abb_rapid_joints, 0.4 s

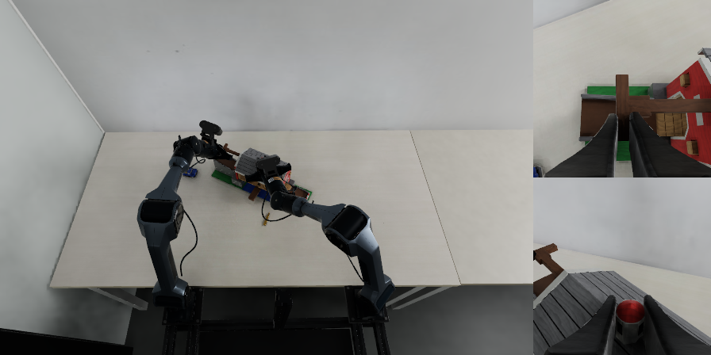R joints 48 117 -72 53 -34 -37, 459 33 178, 92 29 -27, 30 -95 -1, 20. L joints -6 115 -93 -23 41 33, 516 193 164, 54 -30 -79, -46 -89 3, 9. Camera -170 17 1070, 53 0 -85, -1 -100 -1
T_ROB_R: MoveAbsJ [47.7,116.8,-71.6,52.9,-33.6,-37.0], vmax, fine, tool0;
T_ROB_R: g_MoveTo 19.9;
T_ROB_L: MoveAbsJ [-6.0,115.2,-93.2,-23.0,40.7,33.4], vmax, fine, tool0;
T_ROB_L: g_MoveTo 9.2;

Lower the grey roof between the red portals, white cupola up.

T_ROB_R: g_MoveTo 0.0;
T_ROB_L: MoveAbsJ [-7.2,114.9,-92.7,-22.0,40.1,32.4], vmax, fine, tool0;
T_ROB_L: g_MoveTo 6.2;
